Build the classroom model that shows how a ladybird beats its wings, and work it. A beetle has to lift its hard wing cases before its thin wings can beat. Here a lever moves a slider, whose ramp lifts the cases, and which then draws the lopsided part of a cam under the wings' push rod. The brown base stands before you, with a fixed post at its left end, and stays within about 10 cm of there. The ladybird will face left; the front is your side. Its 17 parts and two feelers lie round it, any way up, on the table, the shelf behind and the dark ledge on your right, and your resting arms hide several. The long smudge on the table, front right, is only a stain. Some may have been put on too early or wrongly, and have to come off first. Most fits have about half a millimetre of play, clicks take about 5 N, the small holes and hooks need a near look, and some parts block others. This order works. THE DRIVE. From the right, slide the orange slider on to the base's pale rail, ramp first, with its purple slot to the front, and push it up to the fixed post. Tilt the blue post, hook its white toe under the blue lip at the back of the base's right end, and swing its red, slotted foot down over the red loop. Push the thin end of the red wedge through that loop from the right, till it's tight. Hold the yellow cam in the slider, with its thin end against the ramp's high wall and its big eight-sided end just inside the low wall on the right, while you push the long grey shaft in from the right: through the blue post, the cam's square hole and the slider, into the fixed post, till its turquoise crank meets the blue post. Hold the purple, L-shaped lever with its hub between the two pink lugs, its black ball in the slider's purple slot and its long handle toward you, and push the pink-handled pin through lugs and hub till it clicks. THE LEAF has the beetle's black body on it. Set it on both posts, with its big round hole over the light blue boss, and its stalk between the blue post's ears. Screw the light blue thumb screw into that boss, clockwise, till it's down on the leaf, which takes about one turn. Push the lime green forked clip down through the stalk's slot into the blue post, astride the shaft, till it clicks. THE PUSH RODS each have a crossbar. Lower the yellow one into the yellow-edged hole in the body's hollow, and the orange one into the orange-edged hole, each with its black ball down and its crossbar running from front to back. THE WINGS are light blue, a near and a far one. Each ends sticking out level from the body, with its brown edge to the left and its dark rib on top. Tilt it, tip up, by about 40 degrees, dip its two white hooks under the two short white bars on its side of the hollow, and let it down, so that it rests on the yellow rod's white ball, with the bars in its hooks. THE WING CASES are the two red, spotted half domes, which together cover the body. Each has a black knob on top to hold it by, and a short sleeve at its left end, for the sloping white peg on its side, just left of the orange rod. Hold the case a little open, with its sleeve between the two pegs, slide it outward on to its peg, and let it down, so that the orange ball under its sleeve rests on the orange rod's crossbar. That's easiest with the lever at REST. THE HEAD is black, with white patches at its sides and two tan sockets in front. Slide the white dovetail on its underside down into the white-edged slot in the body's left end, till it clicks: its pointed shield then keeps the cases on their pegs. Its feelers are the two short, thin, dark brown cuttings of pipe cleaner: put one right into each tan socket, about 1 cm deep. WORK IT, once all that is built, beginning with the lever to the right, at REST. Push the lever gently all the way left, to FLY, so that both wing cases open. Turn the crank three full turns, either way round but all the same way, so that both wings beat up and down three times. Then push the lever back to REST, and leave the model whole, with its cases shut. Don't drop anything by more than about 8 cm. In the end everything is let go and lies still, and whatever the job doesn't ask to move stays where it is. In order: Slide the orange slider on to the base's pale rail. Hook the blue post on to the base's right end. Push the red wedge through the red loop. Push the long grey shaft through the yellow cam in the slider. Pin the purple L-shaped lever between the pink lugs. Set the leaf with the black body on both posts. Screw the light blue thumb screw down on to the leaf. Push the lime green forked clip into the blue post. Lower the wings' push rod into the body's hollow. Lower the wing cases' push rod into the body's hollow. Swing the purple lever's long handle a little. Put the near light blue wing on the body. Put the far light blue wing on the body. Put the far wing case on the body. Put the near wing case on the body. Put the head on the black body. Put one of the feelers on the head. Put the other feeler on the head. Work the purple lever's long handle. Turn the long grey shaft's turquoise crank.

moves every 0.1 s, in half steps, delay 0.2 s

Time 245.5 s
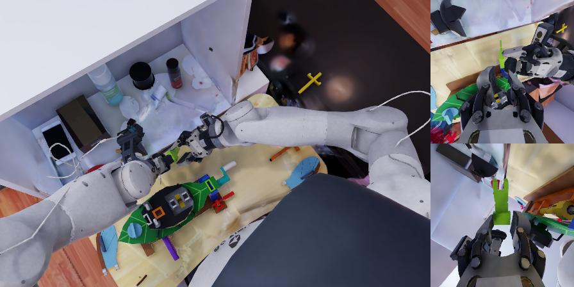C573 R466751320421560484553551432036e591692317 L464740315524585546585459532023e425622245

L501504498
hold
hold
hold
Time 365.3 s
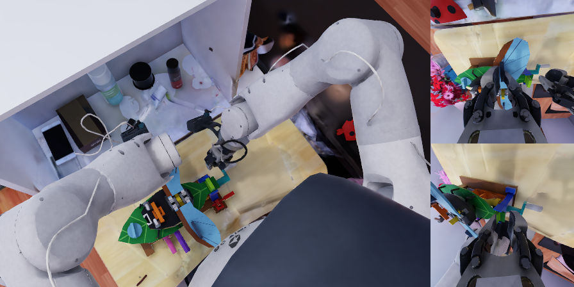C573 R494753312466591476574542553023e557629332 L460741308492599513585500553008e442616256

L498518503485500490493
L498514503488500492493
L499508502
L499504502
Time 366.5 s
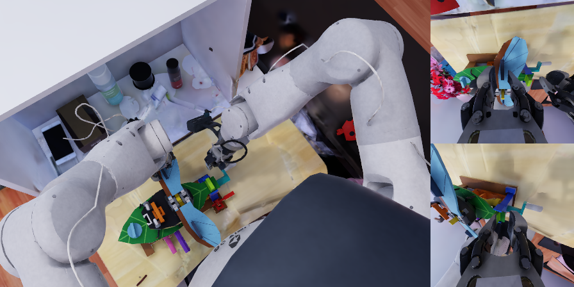C573 R494753312466591476574542553023e557629332 L459745308499600502585500553023e443621258

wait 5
R493488503 L500482500
R484476506499500502500 L500464500
R473460508 L493444503505500503500
R469452510 L486434500509500504500
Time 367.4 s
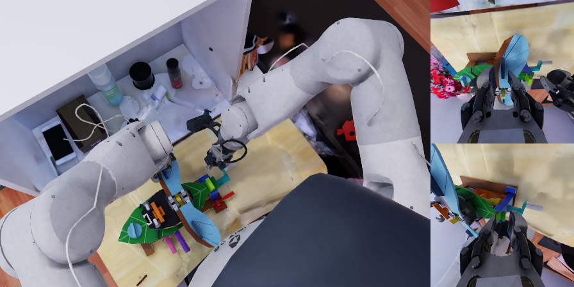C573 R494752312466591475574542552023e557628332 L460743307499600501585500553023e443619257

R472458510 L461460493517498507500
R477470509 L437490489521498509500
R484480506 L440508479514498507500
R491488503 L440514482513498506520
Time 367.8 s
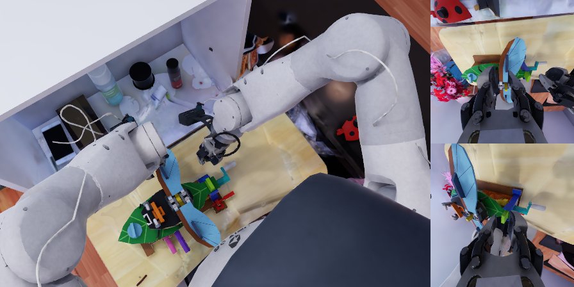C573 R489744314465590475574543552023e557624331 L454734308495599511584499554023e439611252

R497496501 L436522484513498506520
L435528483511498505513
L437532482509498504500
L435534483511498505500e461526479
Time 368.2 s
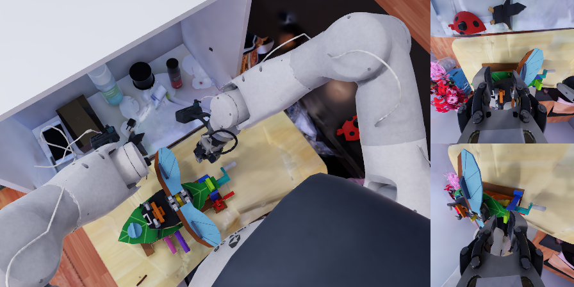C573 R487742315465590475574543552023e557623330 L441737305490597521584497555042e433611247

L437534482511498505500e464528478
L442538483509496504500
L440538486509498504500
L437538489509498504500
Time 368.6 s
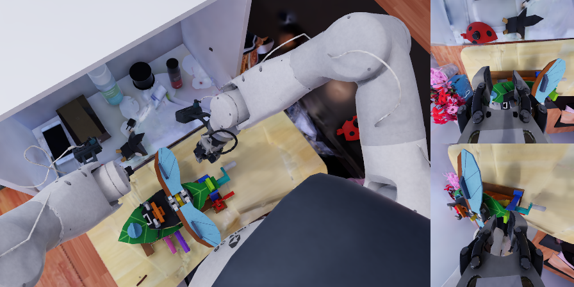C573 R487742315465590475574543552023e557623330 L429744302486595529583495555043e426616244

L435540490511496505500
L436544491513496506500
L439544490513498506500
L449544497513498506500
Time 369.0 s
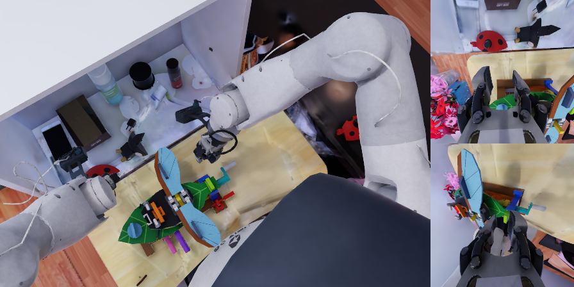C573 R487742315465590475574543552023e557622330 L417751301483591537583493556043e422623241

L458540501511498505500
L469536503509498504500
L472528503509498504500
L480520501508498503500
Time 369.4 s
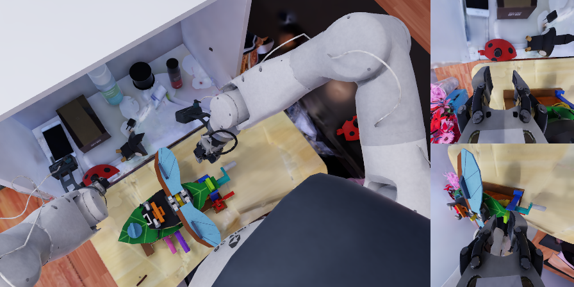C573 R487742315465590475574543552023e557622330 L408759301479587544582491556043e419631240

L486518503
L493516507
L496514509
L499512512
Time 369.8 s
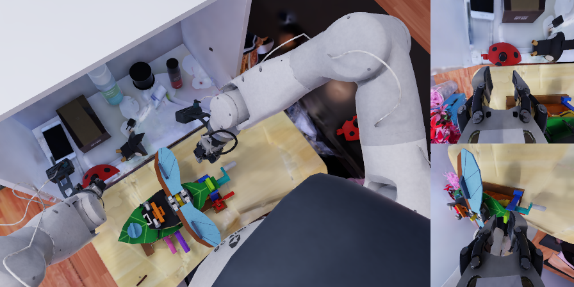C573 R487742315465590475574543552023e557622330 L404764301477585547582491557043e419637240

L498510511
L498510511
L498510511
L499506509
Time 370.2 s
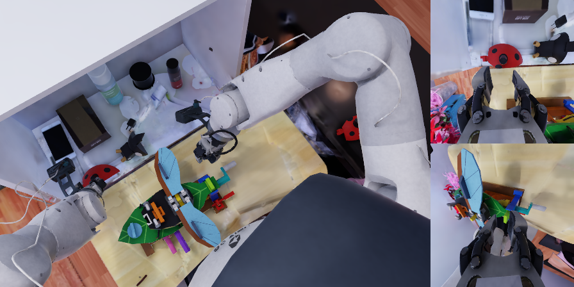C573 R487742315465590475574543552023e557622330 L403766302477585547582491557043e419639240

L501502506
L502500504
L502498504
L502498504
